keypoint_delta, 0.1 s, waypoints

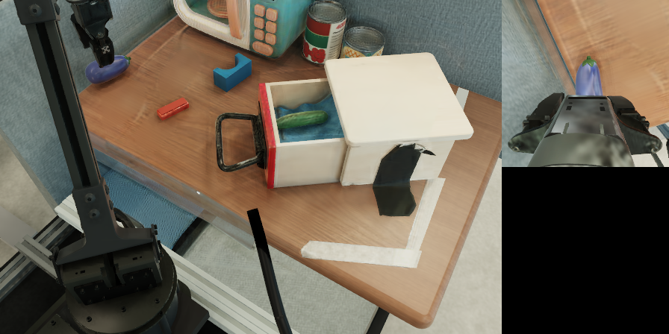R -237 449 573, 1 100 1, 59 1 -81, 48. Camera 504, 0 79 61, 100 0 0

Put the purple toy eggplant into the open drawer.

R500502501498502499503499491
